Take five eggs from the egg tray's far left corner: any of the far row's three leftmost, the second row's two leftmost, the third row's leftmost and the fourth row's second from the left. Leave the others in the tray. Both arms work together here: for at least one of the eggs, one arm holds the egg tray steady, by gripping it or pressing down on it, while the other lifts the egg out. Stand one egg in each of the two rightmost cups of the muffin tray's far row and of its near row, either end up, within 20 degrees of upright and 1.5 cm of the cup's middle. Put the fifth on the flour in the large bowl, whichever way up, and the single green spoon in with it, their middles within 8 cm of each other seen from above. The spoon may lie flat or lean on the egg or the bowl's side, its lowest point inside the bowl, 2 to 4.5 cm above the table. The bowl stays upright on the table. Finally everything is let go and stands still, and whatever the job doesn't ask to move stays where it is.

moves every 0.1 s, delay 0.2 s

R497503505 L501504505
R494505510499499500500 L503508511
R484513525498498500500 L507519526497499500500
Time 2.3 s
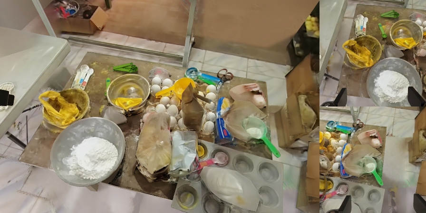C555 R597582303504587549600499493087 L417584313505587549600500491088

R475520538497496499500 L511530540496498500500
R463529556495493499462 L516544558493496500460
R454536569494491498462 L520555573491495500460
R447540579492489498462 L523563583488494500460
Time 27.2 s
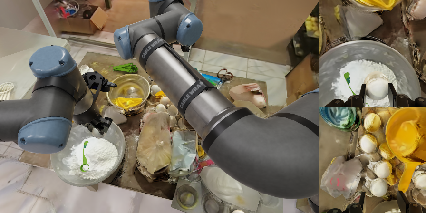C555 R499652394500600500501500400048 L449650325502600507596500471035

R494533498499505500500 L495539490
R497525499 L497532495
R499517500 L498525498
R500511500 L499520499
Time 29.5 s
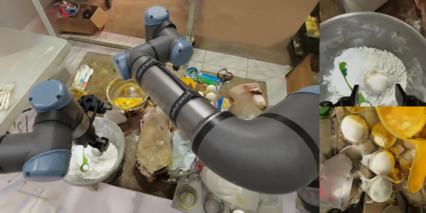C555 R495668394496600500491500400048 L446657320502600507596500470056

R500512500 L468427490500500500532
R501509500 L467445489500500500518
R501507500 L469459490
R501505500500500500460 L475472492
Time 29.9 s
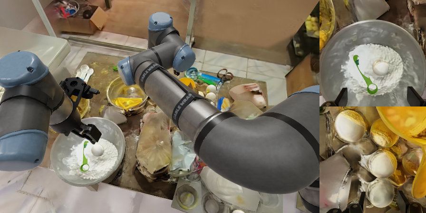C555 R495671394493600501490500401048 L441640319502600507596500470087

R501504500500500500460 L481481494
R501502500500500500460 L488488497
L493493498
R501500500500500500460 L496496499
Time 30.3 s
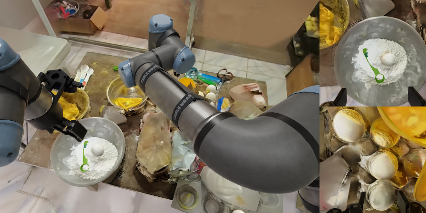C555 R495673394493600501490500401040 L435632316502600507596500470088

R501500500500500500463 L498498500
R501500500500500500463 L499498500
R501500500500500500463
hold
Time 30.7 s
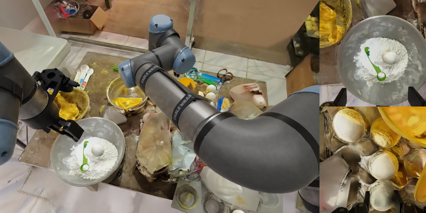C555 R495673394493600501490500401037 L434631316502600507596500470088

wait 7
R501497500
R501494500
R501486500
R501477500
R500461500
R500447501
R505431501500498500490
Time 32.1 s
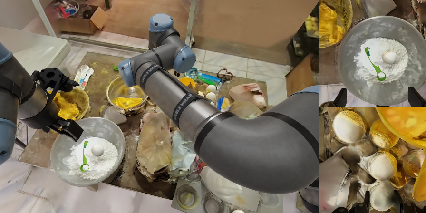C555 R495670394493600500490500401037 L434631316502600507596500470088

R511417500500496500490
R531417500500494500490
R549420499500492500490
R573436498500489501490
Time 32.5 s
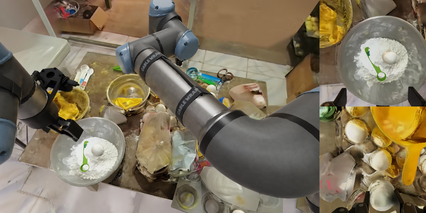C555 R497655394493600500492499400037 L434631316502600507596500470088

R591450497501487501490
R603466489501484501490
R609479481500483500490
R606487464500482500490
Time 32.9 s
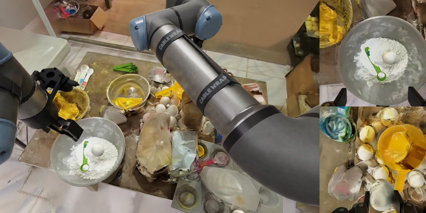C555 R515640394493600500501500400037 L434631316502600507596500470088

R602491449500481500490
R591493430500480500490
R582494417501479500490
R570495405501479500490
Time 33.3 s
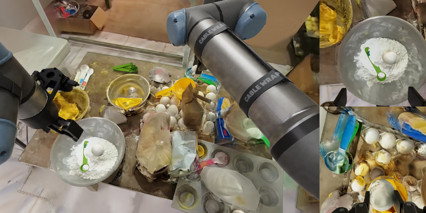C555 R540637385493600498516499401037 L434631316502600507596500470088

R561496397501479500490
R552498391500479500490
R546499388500480500490
R542505386500480500490
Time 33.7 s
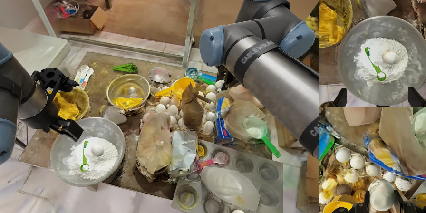C555 R557636363493600497533500406037 L434631316502600507596500470088

R540511386500481500490
R537524392501483500490
R535535398501484500490
R528551416501487500490
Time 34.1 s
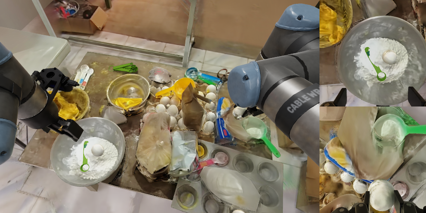C555 R568638336494600496548499412037 L434631316502600507596500470088

R523564433500489500490
R515571455500492500490
R510573472500494500490
R505563484500496500490
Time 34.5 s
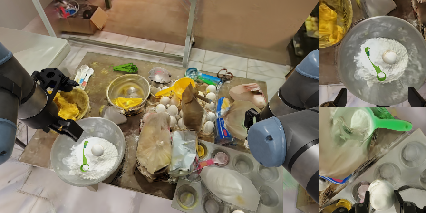C555 R574651316494600496557500418037 L434631316502600507596500470088

R503553492
R502540496
R501531498
R501523499
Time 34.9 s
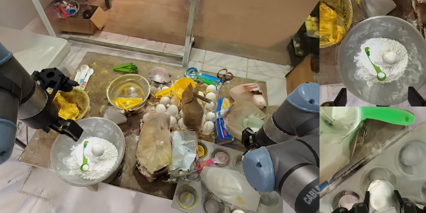C555 R576666313494600495560500420037 L434631316502600507596500470088

R501518500
R500513500500500500514
R500509500500500500512
R500505500500500500512
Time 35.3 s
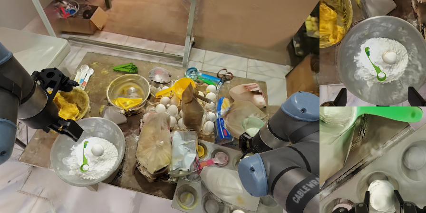C555 R576672313494600495560500420037 L434631316502600507596500470088

R500503500500500500512
R500501500500500500512
hold
hold
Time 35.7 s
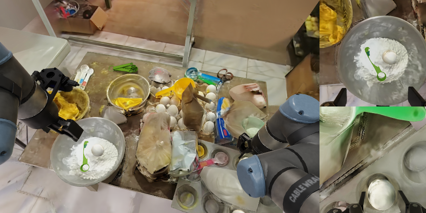C555 R576673313494600495560500420048 L434631316502600507596500470088

hold
R500493500
R500487500
R500468502500498500500
R500450504501496500500
R499438517500490500500
R498431530500485500500
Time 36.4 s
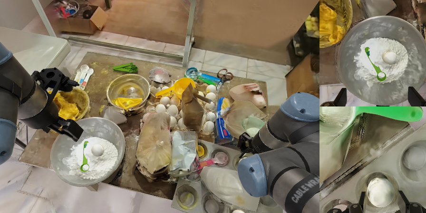C555 R576670312494600495560499420048 L434631316502600507596500470088

R497437555499478500500
R496445575499472500500
R494460593499465501500
R492473605498460501500
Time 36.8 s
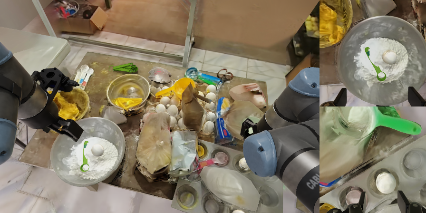C555 R575653321495600494571499430048 L434631316502600507596500470088

R483483610498455501500
R476489612498452500500
R462493609498450500500
R451494605498449500500
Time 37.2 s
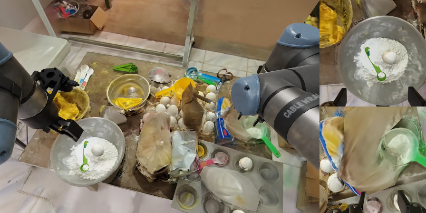C555 R572647346497600491591499458048 L434631316502600507596500470088

R438495598498449500500
R428496592498449500500
R419497585498451500500
R413498579497453500500
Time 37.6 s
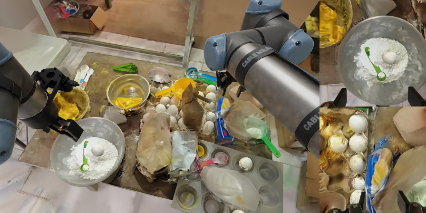C555 R561646368501599489600499493048 L434631316502600507596500470088

R410503574498456500500
R409507570498460500500
R420517560498467501500
R431526550498473500500
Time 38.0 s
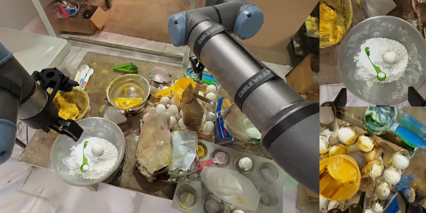C555 R541645388505599488595499532048 L434631316502600507596500470088

R451535535499481500500
R468542522499487500500
R482541512500492500500
R491538506500495500500
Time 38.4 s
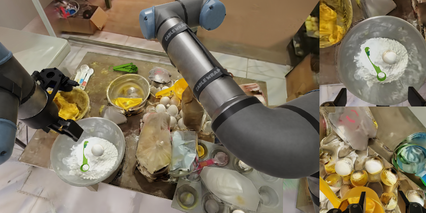C555 R523652401508599488583500555048 L434631316502600507596500470088

R495529503
R498523501
R499515500
R499509500
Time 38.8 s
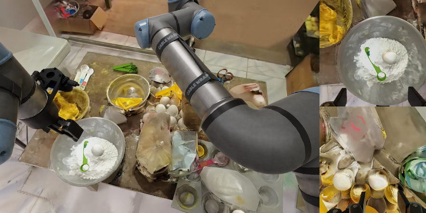C555 R521660403508599488581500558048 L434631316502600507596500470088

R500505500
R500503500
hold
hold
